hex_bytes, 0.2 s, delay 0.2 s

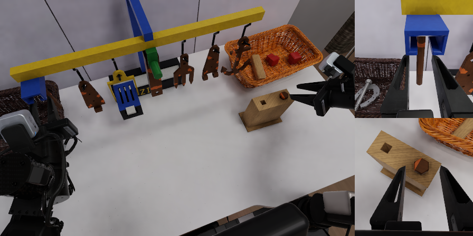R 320 494 331, -57 64 52, 68 0 74, 39. L -275 388 233, -33 0 95, 95 0 33, 25. Camera 655, 0 89 46, 100 0 0

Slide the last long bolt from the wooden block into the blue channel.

8008008008008008009828037F97F9800800800BB2
